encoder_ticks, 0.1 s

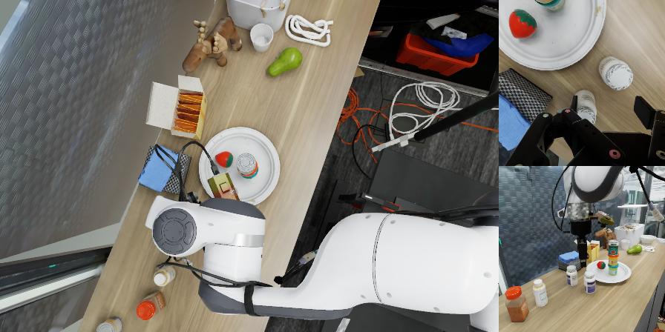R joints 7 19 7 -110 -5 129 -29, 600 134 123, -1 -3 -100, -71 70 -1, 74. Camera 502 80 1040, 6 -12 -99, -93 -38 -1
2123,2260,2128,793,1987,3515,1713,74

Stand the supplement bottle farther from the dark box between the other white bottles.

2116,2214,2135,718,2013,3549,1705,74
